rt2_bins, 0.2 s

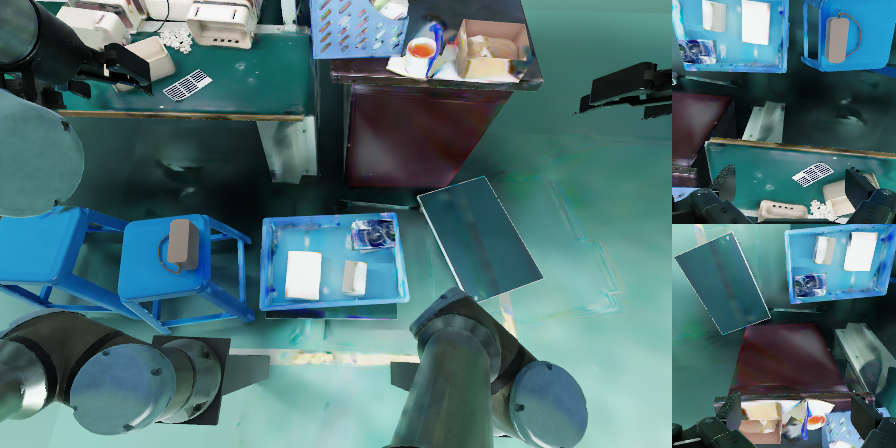R 375 -353 1192, 46 4 -89, -1 100 4, 88. L 412 346 1142, 42 -1 -91, -10 99 -5, 88. Camera 53 14 1522, 38 -1 -92, 4 -100 2

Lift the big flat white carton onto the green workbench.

0 128 128 128 128 128 128 0 153 116 76 118 137 145 0
